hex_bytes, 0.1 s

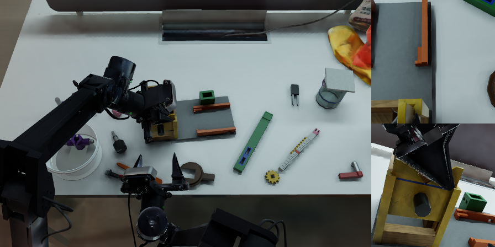R -75 764 352, 5 -3 100, 97 -25 -5, 88. L -49 740 459, 71 70 10, 12 2 -99, 4. Camera 852, 0 86 51, 100 0 0

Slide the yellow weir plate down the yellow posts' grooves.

800800800800800800000800800800800800800FFF
